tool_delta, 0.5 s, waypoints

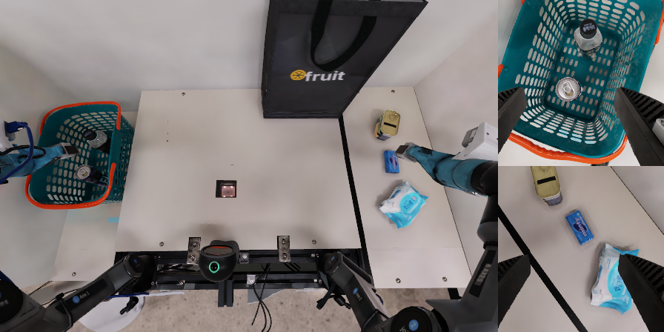R 441 480 151, 27 88 40, 83 0 -56, 93. L -546 512 181, -22 88 42, 93 6 37, 93. Camera 812, 0 95 30, 100 0 0

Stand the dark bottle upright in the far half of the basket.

done
